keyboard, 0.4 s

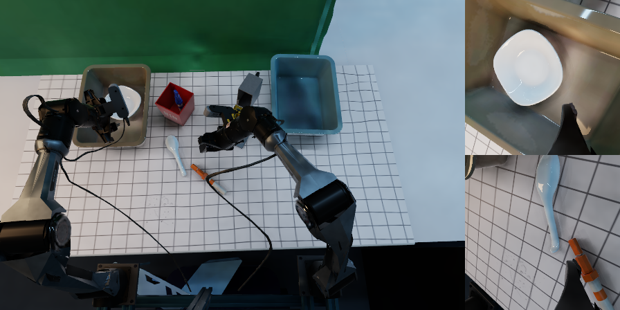R -62 770 291, -57 82 -3, 79 56 24, 39. L -343 718 362, 4 91 41, 36 37 -86, 41. Camera 878, 1 94 33, 100 -1 0

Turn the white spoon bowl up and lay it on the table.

R> a42 f23 w8 k4 q2 j4 L> d17 r6 s25 i1 q6 l5
